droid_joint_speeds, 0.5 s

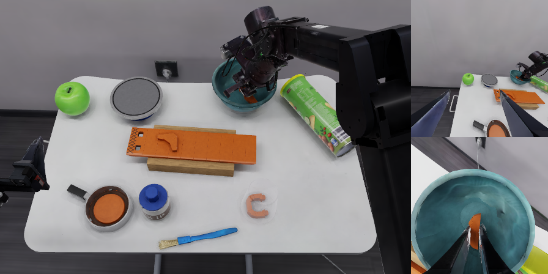R joints 18 140 108 -37 -5 -17, 515 -119 48, 28 20 -94, 58 -81 0, 17. L joints 1 6 2 -1 8 -6, 251 285 236, 98 -13 -14, -11 -98 14, 87. Camera -33 -27 708, 53 1 -85, 0 -100 -1

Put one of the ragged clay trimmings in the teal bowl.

[-0.01, 0.05, 0.01, 0.04, 0.00, -0.01, 1.00, 0.00, 0.00, 0.00, 0.00, 0.00, 0.00, 0.01]
